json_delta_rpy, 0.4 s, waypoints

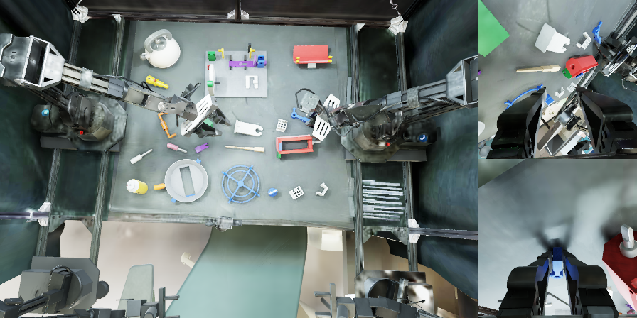R 40 -263 13, 18 39 -90, -91 41 0, 11. L -25 25 107, -6 -74 -68, 47 -62 63, 38. Camera -291 -28 1016, 18 0 -98, 4 -100 0

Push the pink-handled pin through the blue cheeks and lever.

{"right": {"position": {"x": -0.3, "y": 0.1, "z": 0.0}, "rotation": {"roll": 0.0, "pitch": 0.0, "yaw": 0.1}, "grip": 0.00}, "left": {"position": {"x": -10.7, "y": 58.6, "z": -17.9}, "rotation": {"roll": 7.6, "pitch": -12.5, "yaw": -23.5}, "grip": 0.58}}
